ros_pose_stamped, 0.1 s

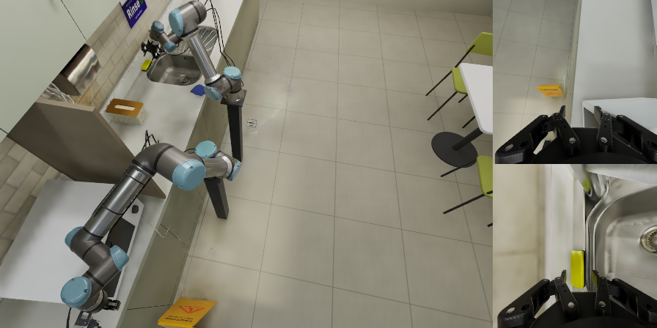R 714 -497 82, 53 1 -85, -85 -1 -53, 58. L 182 1074 202, 15 18 -97, 98 9 16, 65. Camera -353 928 1293, 10 -47 -87, -98 -21 0
right_pose: {position: {x: 0.7143, y: -0.4972, z: 0.0819}, orientation: {x: -0.685, y: 0.675, z: -0.193, w: 0.197}}
right_gripper: {position: 0.0583}
left_pose: {position: {x: 0.1820, y: 1.0738, z: 0.2024}, orientation: {x: -0.664, y: -0.738, z: -0.118, w: 0.007}}
left_gripper: {position: 0.0653}

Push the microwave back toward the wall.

right_pose: {position: {x: 0.7144, y: -0.4973, z: 0.0818}, orientation: {x: -0.684, y: 0.675, z: -0.193, w: 0.196}}
right_gripper: {position: 0.0582}
left_pose: {position: {x: 0.1907, y: 1.0729, z: 0.2043}, orientation: {x: -0.667, y: -0.735, z: -0.124, w: 0.006}}
left_gripper: {position: 0.0698}
